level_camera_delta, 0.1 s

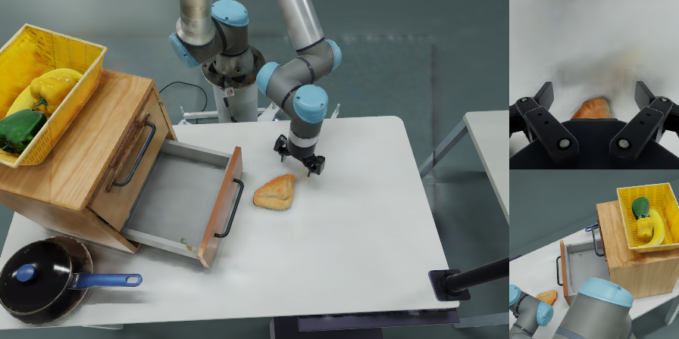R 117 863 469, -1 100 0, 83 0 -56, 88. Camera 887, -1 88 47, 100 1 0

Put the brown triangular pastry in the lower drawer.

R498515498
